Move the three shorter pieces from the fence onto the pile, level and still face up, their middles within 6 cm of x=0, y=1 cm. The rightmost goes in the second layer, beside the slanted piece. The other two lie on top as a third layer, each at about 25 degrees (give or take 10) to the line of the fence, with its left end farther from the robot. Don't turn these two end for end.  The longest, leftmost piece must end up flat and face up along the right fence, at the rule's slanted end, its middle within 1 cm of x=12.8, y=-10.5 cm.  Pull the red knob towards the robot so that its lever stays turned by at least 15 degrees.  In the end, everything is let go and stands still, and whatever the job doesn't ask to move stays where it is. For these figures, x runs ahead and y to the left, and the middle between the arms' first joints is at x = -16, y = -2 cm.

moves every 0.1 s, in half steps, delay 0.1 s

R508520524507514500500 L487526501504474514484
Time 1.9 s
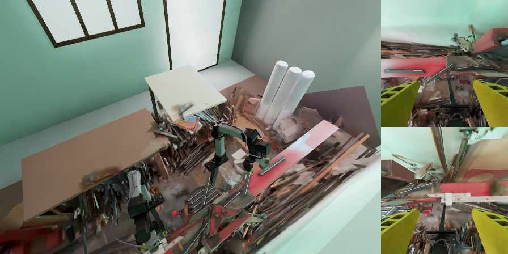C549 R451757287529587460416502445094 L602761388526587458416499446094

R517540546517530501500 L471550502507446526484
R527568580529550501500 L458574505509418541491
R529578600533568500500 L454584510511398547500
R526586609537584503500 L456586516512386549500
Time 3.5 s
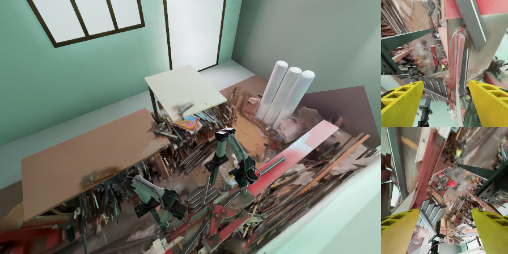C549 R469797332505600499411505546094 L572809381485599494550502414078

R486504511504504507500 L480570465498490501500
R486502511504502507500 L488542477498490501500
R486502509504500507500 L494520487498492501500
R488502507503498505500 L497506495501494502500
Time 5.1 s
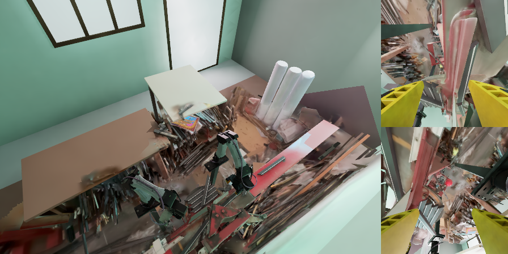C549 R467797334502600501412501547094 L569820375484598493555502416078

R496528498498508497460 L500512500
R491558496498516497460 L501526502
R483598496496526493460 L503536501
R486620490492536491460 L504538495
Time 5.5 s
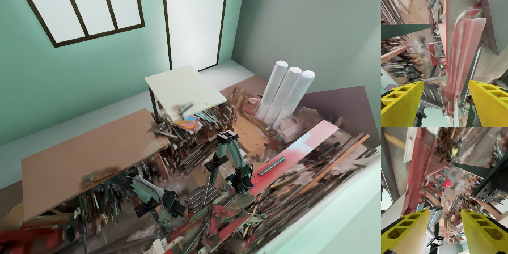C549 R465803335501600501413500549051 L568822377483598494555505416078

R497628483490536488469 L503524493495500496500
R508626476488534484489 L501512494492500495500
R520622471487526482500 L498508501493500497500
R524622471488520484500 L496506505495500496500
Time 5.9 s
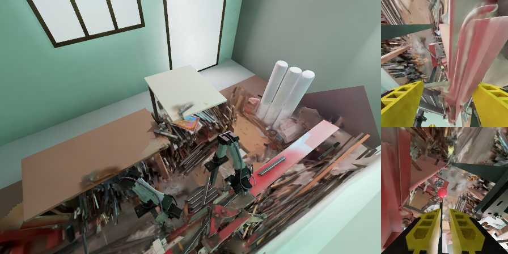C549 R459824337500600502420499560015 L568827378483598494555505416078

R529618470489514486500 L497508507
R531614471489512486500 L497512507
R533594470488510484500 L497518507
R533576470488508484500 L497522507
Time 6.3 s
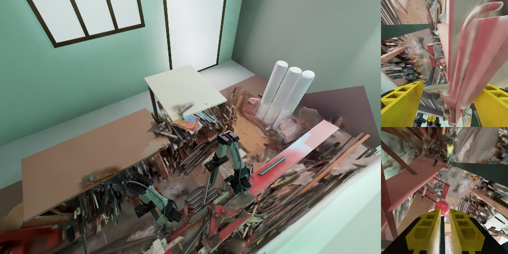C549 R458843337499600502422498563015 L568829378484598492555502416078

R531558471488508484500 L497518507
R526554474489508486500 L497516507
R516536480491508489500 L502514499
R511520484493508493500 L505514492
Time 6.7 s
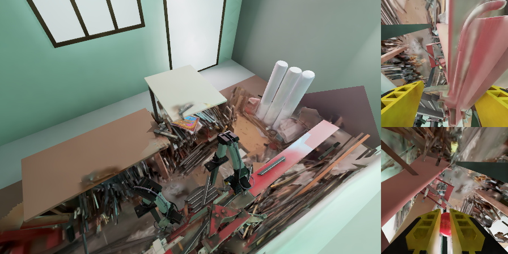C549 R461853336503600500422503563015 L568829378485598491555501416078

R509506485494508494500 L510514486
R504504488495508496500 L515514479
R498506489497508499500 L519516474
R496506490497508499500 L521516473
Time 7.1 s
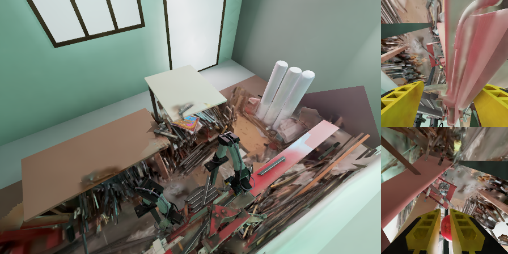C549 R463854335507600498423507563015 L568829376483598492555503416078

R494506494497506502500 L522516472
R492504498 L524516471
R493502500 L521516477
R496502500 L517516485
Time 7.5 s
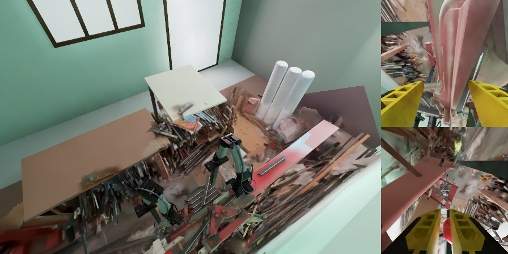C549 R463855334507600496425508566015 L569829372482598492554503416078

L515518493
L515516493
L515516493
L515516493
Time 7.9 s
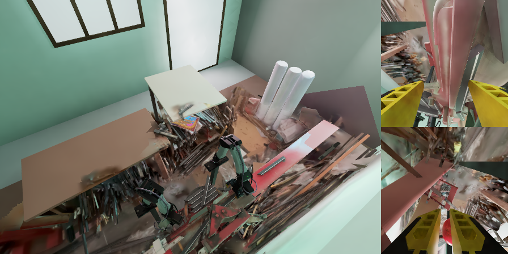C549 R462855334506600496425507566015 L569829371482598492554503416078

L515516493
L515516493
L515516493
L515516493
L515516493
L515516493
L515516493
L515494493500500496466
L515470493501500494466
L515452493502500496483
L520436487
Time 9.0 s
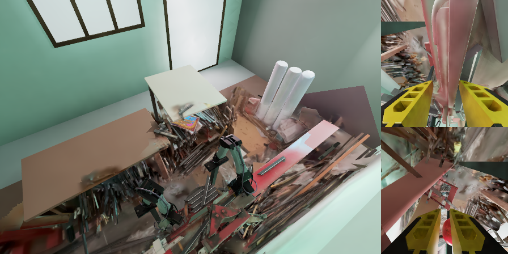C549 R462855334506600496425507566015 L570828371481598493554504416044

L533448465499500494500
L544462449499500494500
L553482438
L557498436
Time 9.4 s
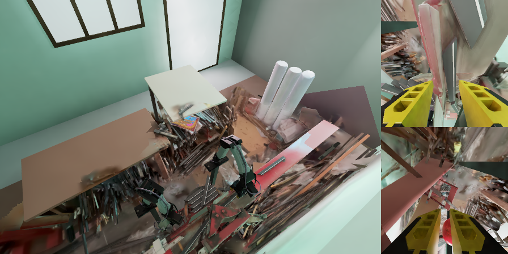C549 R462855334506600496425507566015 L573821364482598492554503416044

L536512452501514490500
L514520463497526483500
L503514479498524485500
L505506482494518487500
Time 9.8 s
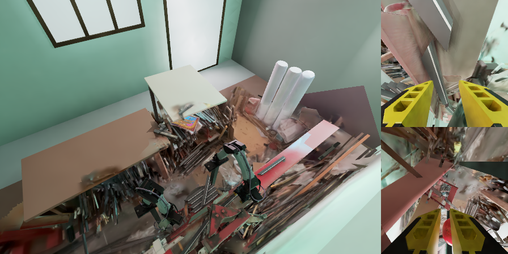C549 R462855334506600496425507566015 L577823358483598494550503413044

L511504488496508490500
L515502490497504492500
L514502491497504492500
L514502491497504492500
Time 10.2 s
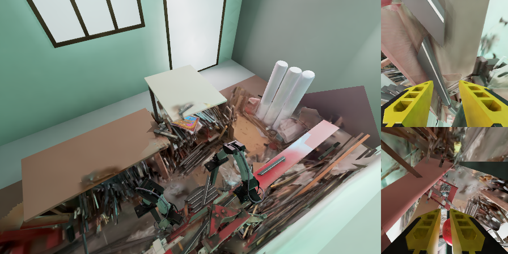C549 R462855334506600496425507566015 L576824357485599494546501411044

L512502493499502494500
L508502495
L506500494
L504496495
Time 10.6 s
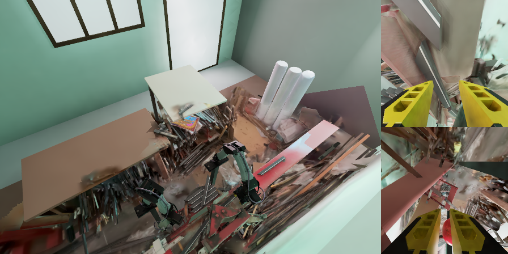C549 R462855334506600496425507566015 L577825357487599494544500410044

L502496496
L501496494
L501496497
L501496497
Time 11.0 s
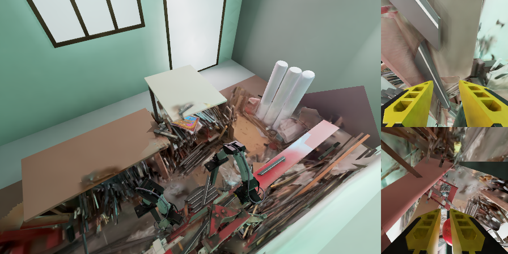C549 R462855334506600496425507566015 L578824356488599493544500410044

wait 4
L487496525
L478492547
L466486571
L463474580
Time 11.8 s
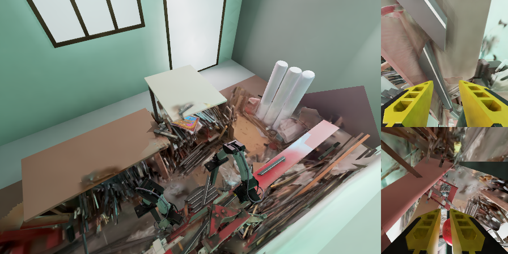C549 R462855334506600496425507566015 L576825360487599495544501410044

L463470577494500499500
L458478588
L465492569503486508534
L476498548506474513534
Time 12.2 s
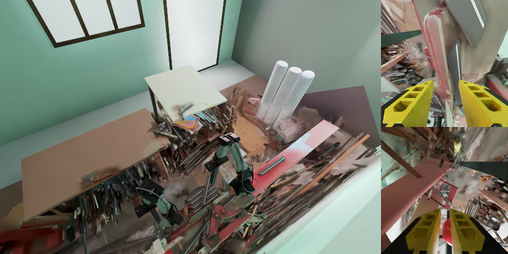C549 R462855334506600496425507566015 L571821371488599492545498410052

L485502526503476512517
L488502519504482510500
L489502516501488506500
L490498514501492506500
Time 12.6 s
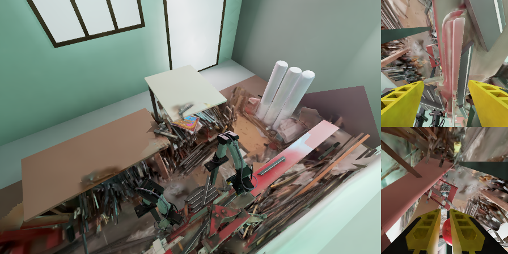C549 R462855334506600496425507566015 L570821374487599493551501414078

L490498514500492504500
L491498513500494504500
L493498511500494504500
L497498507
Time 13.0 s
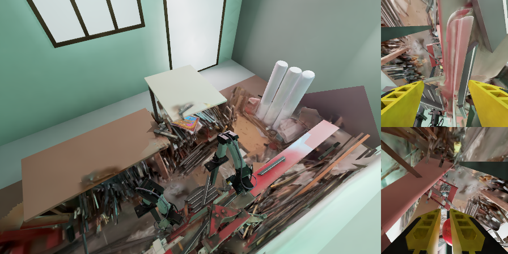C549 R462855334506600496425507566015 L569821375485599493553502415078

L498498504
hold
hold
hold
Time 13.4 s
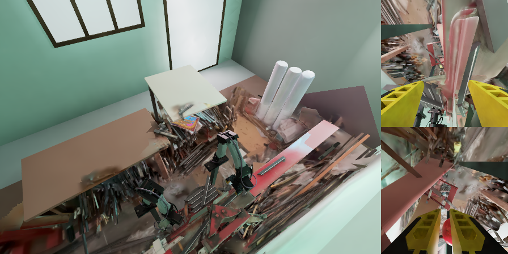C549 R462855334506600496425507566015 L569821375484599493554502416078

hold
L500512500
L500524500
L502534499
L503536493
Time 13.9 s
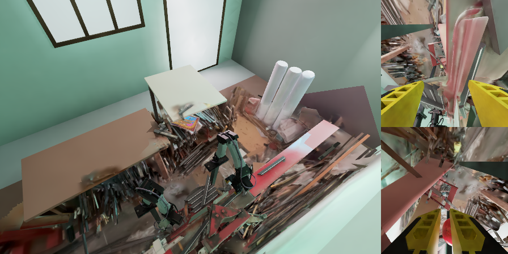C549 R462855334506600496425507566015 L568822377484598494555504416078

L501530494
L499524498
L497518502
L494514506
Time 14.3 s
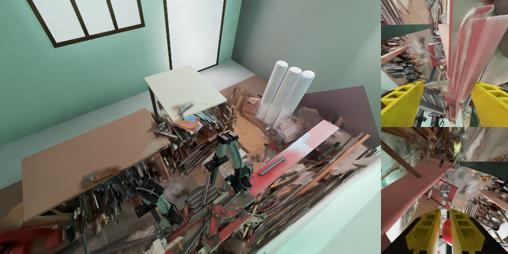C549 R462855334506600496425507566015 L567826378484598493555503416078

L494520506
L494524506
L494530506
L494534506
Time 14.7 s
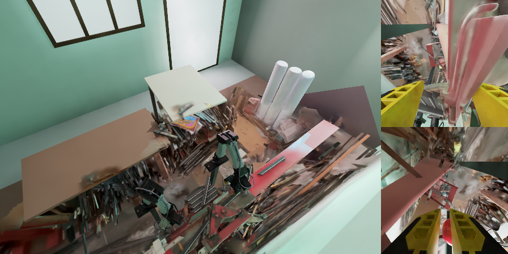C549 R462855334506600496425507566015 L568828378485598490555500416078

L494528506
L493524507507502503500
L494518509507502503500
L494516509507502503500
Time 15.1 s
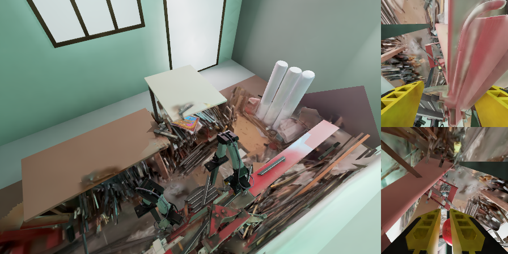C549 R462855334506600496425507566015 L568830377486598490555499416078

L494516509507502503500
L494516509507502503500
L494514509507502503500
L494508509506502501500
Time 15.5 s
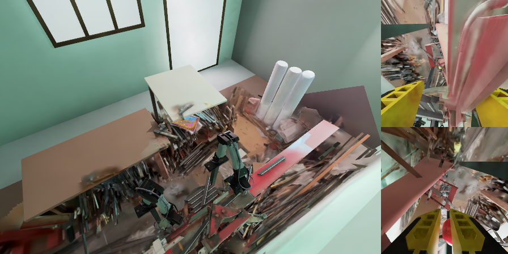C549 R462855334506600496425507566015 L568831377485598490555500416078

L494504509
L495502508
L496502509
L496502509
L496502509
L496502509
L496502509
L495502508
L495502508
L495502508
L495502508
L500502500
L505502492
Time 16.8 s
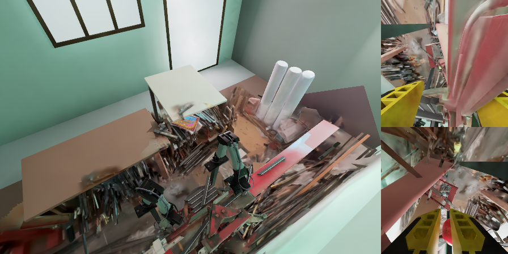C549 R462855334506600496425507566015 L568831377485598490555500416078

L509502485
L515498479
L520494471
L524490463
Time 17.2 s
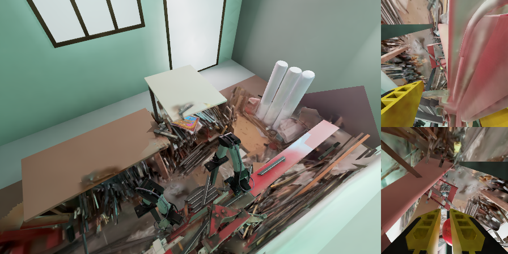C549 R462855334506600496425507566015 L568833377483598495555505417078

L528488454492500498500
L533490447488502496500
L533490447486502492500
L531492448483502492500
